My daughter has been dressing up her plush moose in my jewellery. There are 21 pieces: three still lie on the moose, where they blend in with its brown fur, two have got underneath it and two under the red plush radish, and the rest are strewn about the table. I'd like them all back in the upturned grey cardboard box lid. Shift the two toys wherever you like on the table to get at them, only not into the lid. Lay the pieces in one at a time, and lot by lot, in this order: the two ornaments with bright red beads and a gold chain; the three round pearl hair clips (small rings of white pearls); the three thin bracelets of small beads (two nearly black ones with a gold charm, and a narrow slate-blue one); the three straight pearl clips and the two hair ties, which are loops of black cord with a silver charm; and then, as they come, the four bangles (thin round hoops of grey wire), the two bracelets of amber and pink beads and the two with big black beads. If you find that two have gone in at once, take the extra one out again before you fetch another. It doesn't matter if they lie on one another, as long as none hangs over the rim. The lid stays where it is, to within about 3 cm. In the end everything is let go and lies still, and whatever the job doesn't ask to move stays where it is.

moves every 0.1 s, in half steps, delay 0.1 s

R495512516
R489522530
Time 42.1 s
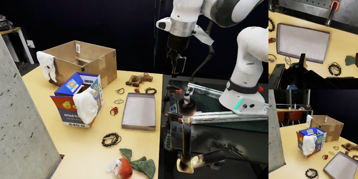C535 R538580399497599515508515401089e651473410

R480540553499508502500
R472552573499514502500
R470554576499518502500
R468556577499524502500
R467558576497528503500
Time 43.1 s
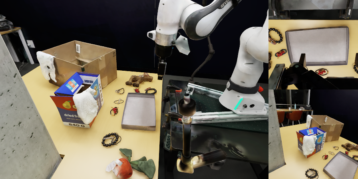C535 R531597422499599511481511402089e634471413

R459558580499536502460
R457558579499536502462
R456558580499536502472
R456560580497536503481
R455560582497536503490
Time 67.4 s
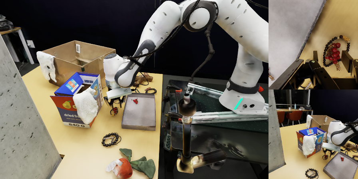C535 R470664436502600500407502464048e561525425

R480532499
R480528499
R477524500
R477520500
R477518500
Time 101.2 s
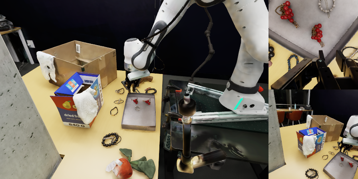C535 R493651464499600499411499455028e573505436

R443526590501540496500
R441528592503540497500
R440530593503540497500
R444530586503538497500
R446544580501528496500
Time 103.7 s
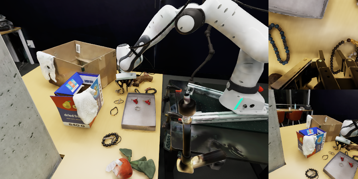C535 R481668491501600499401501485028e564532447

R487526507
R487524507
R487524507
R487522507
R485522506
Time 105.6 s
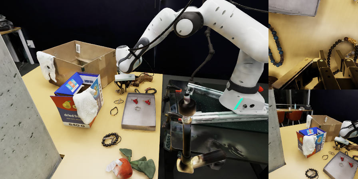C535 R479671492500600499401500487021e563535447

R504502498498500499484
R504502498498500499493
R504502498498500499494
R504502498498500499494
R504502498
R504502498
R504502498
R504502498
R504502498
R504502498
R504502498
R504502498
R504502498
R504502498
R504502498
R504502498
R505486497
R507470498
R521442499
R537414499
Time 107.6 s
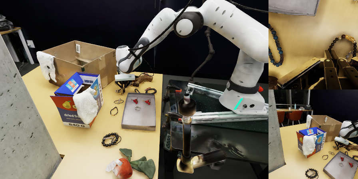C535 R479671492500600499401499487006e563534447

R560418499
R572430499501498498494
R571450498
R559476497
R544490497
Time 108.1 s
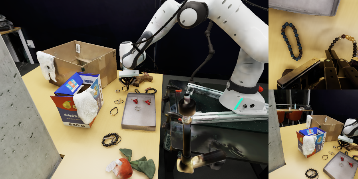C535 R487665492501600499401501488006e566526447

R530496498
R517496501502496504494
R509494502502496504494
R500492503502496504494
R495494503502496504494
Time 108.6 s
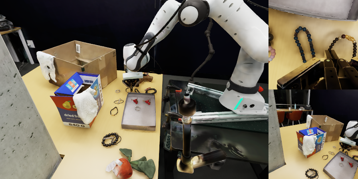C535 R493668491503600499401502488006e567524447

R492498504502496504494
R491500505503496505494
R489500504503496505494
R488496506502496507515
R488492506501496506515
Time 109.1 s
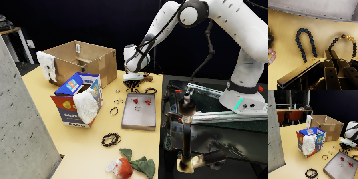C535 R494670491503600499401503488006e567525448

R486488504501496506514
R486486504501498506506
R485486503
R485486503
R487486503
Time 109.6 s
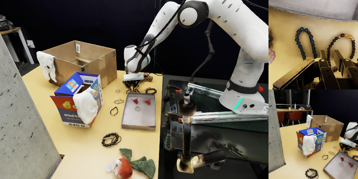C535 R494670491502600499401502488021e567525448

R493488502
R496488502
R497490500
R498492499
R501496498
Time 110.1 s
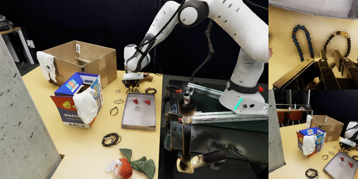C535 R492669492500600500401500487021e567525448

R504500498
R505502497
R505502497
R505502497
R505502497
R504500498
hold
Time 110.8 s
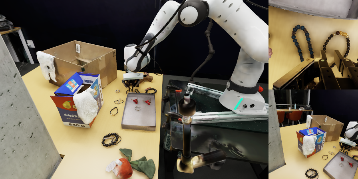C535 R492669492500600500401500487021e567524448

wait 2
R497482500501494498500
R493464499501488498500
R484446500501474498500
R480432499501462498500
R470430502501454498538
R463434504501450498538
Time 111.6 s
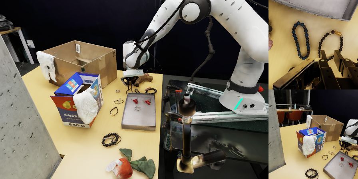C535 R490662491500600499403499475023e568521447

R452446508504448498535
R442458512504448498527
R433474513504448498518
R429486515504450498509
R441500519506464499500
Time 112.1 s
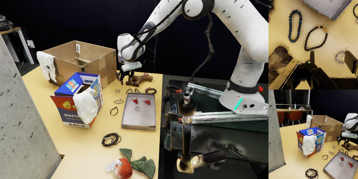C535 R482651489500600498416499446059e570518447

R443514523506468499500
R447522524506470499500
R448524523506472499500
R451522522506476499500
R457520522506482499500
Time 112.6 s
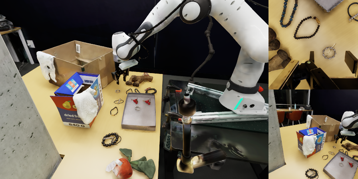C535 R474649489500600498428499431060e568523448

R460518521506488499500
R462518521506494499500
R464518522506496499500
R465518521506496499500
R471518520506496499500
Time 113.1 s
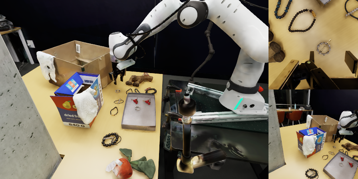C535 R470650489500600497432498427060e566528449

R478518521506498499500
R484516520506498499500
R486516520506498499500
R488516518506498499500
R489514520506498499500
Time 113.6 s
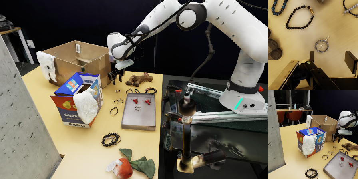C535 R468650490500600497432498426060e565530449

R489514517
R491510511
R492504507
R496498502
R498494499
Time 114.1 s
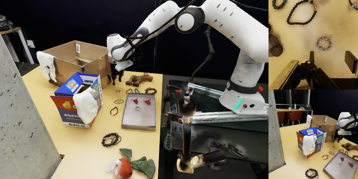C535 R466653492500600499434500425060e565534450

R501494498
R503496497
R504498498
R504498498
R504498498
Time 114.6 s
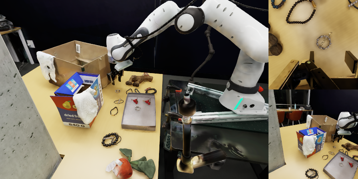C535 R466652492500600499433500426060e565534450

R504498498
R504498498
R504498498
R504498498
R504498498
R504498498
R504498498
R504498498
R504498498
R503496500
R501498498
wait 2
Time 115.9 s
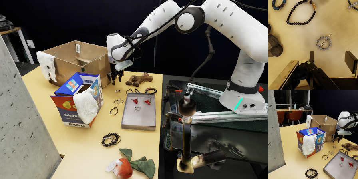C535 R466652492501600499433500426060e565533450

hold
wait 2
R496520502502508501500
R495542503502518501500
R495562503502524501500
R491576505503524503500
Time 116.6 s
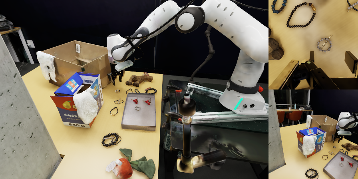C535 R467653491501600499431500428060e565533450

R487568507503518503500
R481562508502510504500
R477552510502506504500
R474542510502504504500
R474538510503502505500
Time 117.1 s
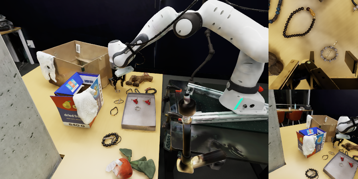C535 R469663491503600499424502435060e564539450

R475536508503502505500
R475532508
R477532507
R478532508
R478530508
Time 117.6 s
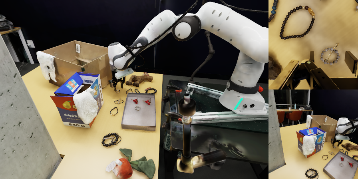C535 R469666491503600500424502436060e563542450

R481528508
R481526508
R481524508
R481522508
R481520508
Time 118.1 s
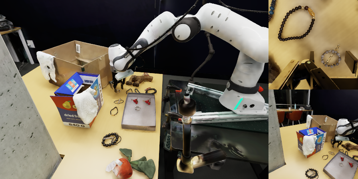C535 R469668491503600500424502436060e563544450

R481518508
R481518508
R481516508
R481516508
R481514505
R483510502
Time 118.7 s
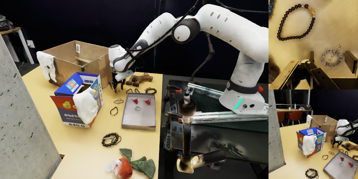C535 R469670491502600501423502436060e563545450

R486504501
R492498501
R496496502
R502496501
R506498499
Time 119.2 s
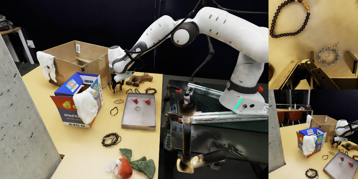C535 R466671492500600501423501436060e562548449

R507498498
R507498498
R507498498
R507498498
R507498498
R507498498
R507498498
R507498498
R506498499
R504496498
R503496500
R503496500
R503496500
R503496500
R501496498
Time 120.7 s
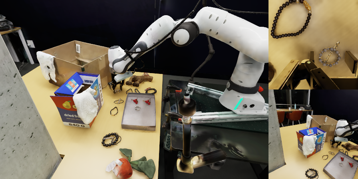C535 R467671492501600501423501436060e562548449

hold
hold
R500500497497500500460
R498502499497500500460
R498502499499500502460
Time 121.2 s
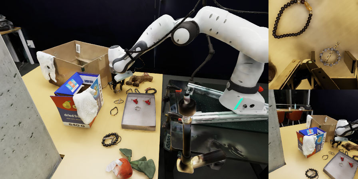C535 R467671492501600501423501436056e562547449

R497500500499500502460
R496500499500500500462
R497500500500500500463
R497500500500500500463
hold
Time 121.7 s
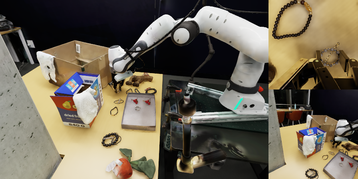C535 R467671491501600500423501436038e562547450

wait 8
R499504502
R500504500
R500504500
R500504500
R500504500
R500504500
R499504502
hold
hold
hold
hold
R500482497
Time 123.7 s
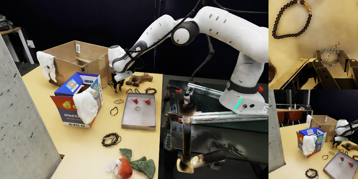C535 R467671492501600500423501436038e562547450

R502464491
R513434472500496500490
R523404452500494500490
R541406427501486498490
R554418410501478498490
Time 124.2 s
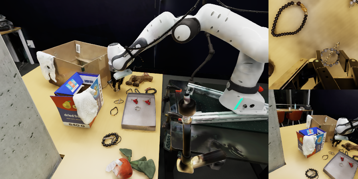C535 R466665489500600499424499435038e563542449

R568438400503474497490
R565460426504480498490
R569472427505478497490
R570480426506476499490
R571482416506472499490
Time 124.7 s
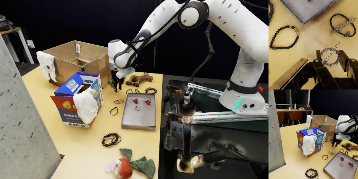C535 R470657474500600498433498426038e565527444

R561482434506478499490
R561480431506478499490
R561478428504476501490
R565478419504472501490
R557478436504478501490
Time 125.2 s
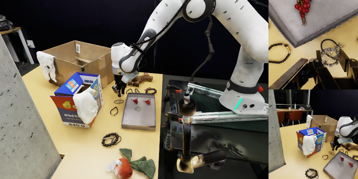C535 R477658461501600498444499417038e566519440

R560478432504478501490
R559478430504476501490
R563478419504472501490
R555478439506478502490
R556478434506478502490
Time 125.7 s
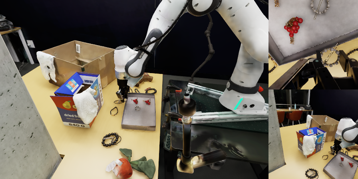C535 R483658447501600498456498410038e568514436

R558478431506476502490
R561478421504472501490
R553478440504478501490
R553484437503478503490
R554490436505476504490
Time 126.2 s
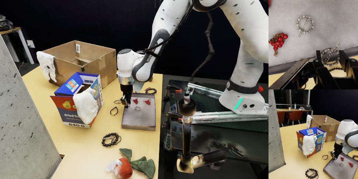C535 R489658434502600498468499405038e569509431

R559496427505472504490
R551494443505478504490
R547504451503486503490
R540510463503492503490
R538516469505496504490
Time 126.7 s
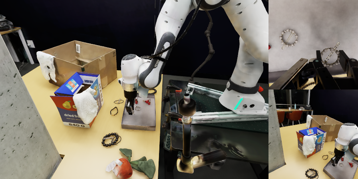C535 R495661422502600498479499402038e569508427

R530514478505498504490
R524518483505500504490
R520520491505502504490
R517520495505502504490
R515518497505502504490
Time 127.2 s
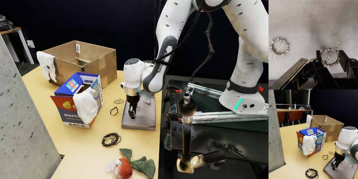C535 R498664417502600498481498402038e569509425

R514518499506502502490
R511516499506502502490
R508514499505502504490
R504512501505502504490
R503512503505502504490
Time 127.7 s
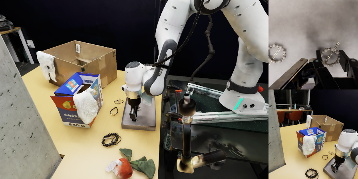C535 R500668416502600498481498402038e567511425

R502508504506502505515
R500504503506502505515
R500500503506502505515
R500498503505502504509
R502498504505502504500
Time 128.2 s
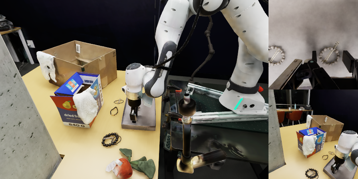C535 R500669416502600498481498402052e566512424

R502498504
R503498503
R506498499
R508498499
R507498501
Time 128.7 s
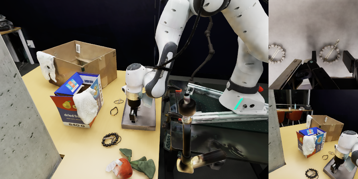C535 R499669416500600500480500402053e566512423

R506496502
R503496503
R502494501
R503494500
R503494500
R503494500
R502494501
R500496500
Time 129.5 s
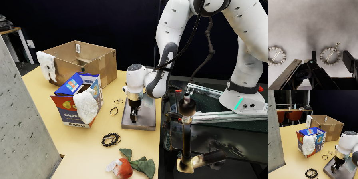C535 R500669416500600500480500402053e566512423

hold
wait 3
R500482500
R500462500
R501424498500492497500
R506394499500484497500
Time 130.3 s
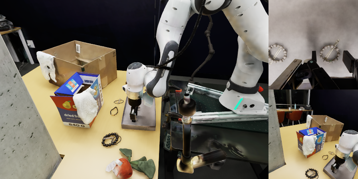C535 R499667417499600500480500402053e568509423

R508366496499476494500
R511350496501470493500
R510374472501468493536
R507402447499470494536
R504436431499472494533
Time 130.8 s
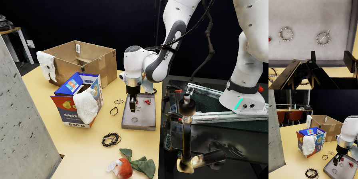C535 R498645414500600501493501400060e578497423

R503468417499474494524
R496490412499474494516
R490500407501474493507
R483502404501474493500
R474504402501474496500
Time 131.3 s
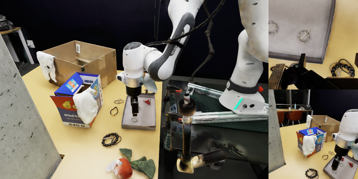C535 R499638401502600501507501400089e581493420

R468508402501476496500
R468514402499476494500
R467516401499476494500
R465516400499476494500
R465516400499476494500
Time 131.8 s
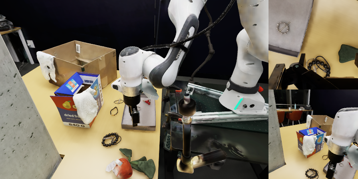C535 R497637381503600502522501402089e579495413

R465516397501474493500
R466516398501474493500
R465516397501474493500
R465516397499476494500
R465518397499476494500
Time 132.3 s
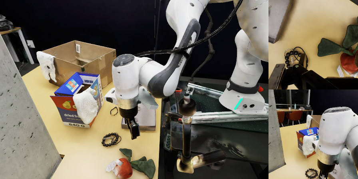C535 R494637364504600503536501407089e575500407

R467518404499480494500
R469518414499484494500
R471518428501488496500
R472518439500492497500
R476518450500494497500
